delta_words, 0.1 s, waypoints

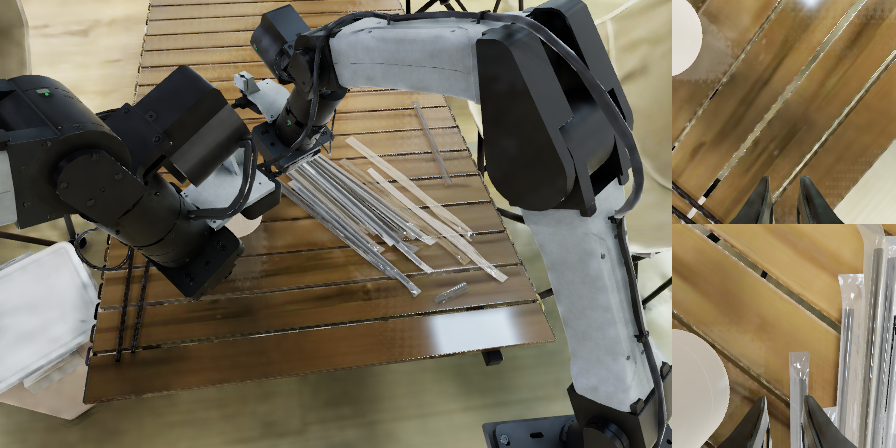R -64 511 487, -35 92 15, 68 14 72, 19. L -105 433 267, 20 94 26, 74 2 -67, 15. Camera 551, 4 80 60, 100 -5 0

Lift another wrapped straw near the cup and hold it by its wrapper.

R down 27 away 7 cw 3 tipright 1 open 1 L right 10 up 4 away 2 cw 2 tipright 2 open 1
